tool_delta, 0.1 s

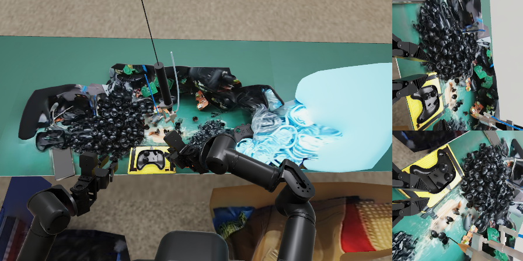R -97 1098 483, -52 74 43, 63 -1 78, 11. L -313 1033 423, 15 59 79, 98 0 -19, 27. Camera 1150, 1 88 47, 100 -1 0

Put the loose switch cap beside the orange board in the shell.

R486518489510497486499 L500500500500500500501
